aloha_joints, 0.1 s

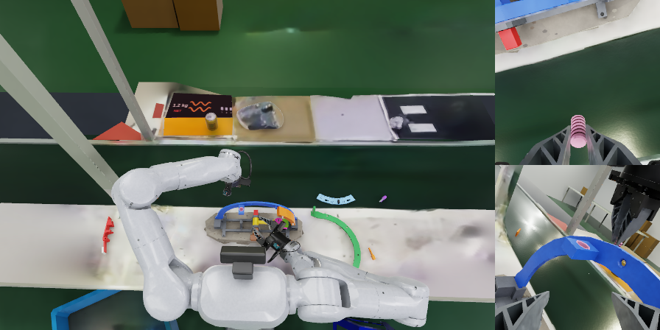R joints -92 -16 32 -136 8 -3 -26, 293 -32 226, 70 70 -14, 66 -57 48, 44. L joints -34 -66 41 -99 10 -32 -44, 456 60 247, 24 -6 -97, 25 97 0, 11. Camera -124 -32 1317, 53 4 -85, 3 -100 -2
[-0.596, -1.155, 0.717, -1.736, 0.174, -0.561, -0.776, 0.13, -1.604, -0.275, 0.556, -2.380, 0.132, -0.051, -0.456, 0.54]

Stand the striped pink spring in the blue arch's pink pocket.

[-0.629, -1.139, 0.710, -1.779, 0.165, -0.559, -0.787, 0.00, -1.589, -0.285, 0.564, -2.370, 0.138, -0.048, -0.439, 0.55]
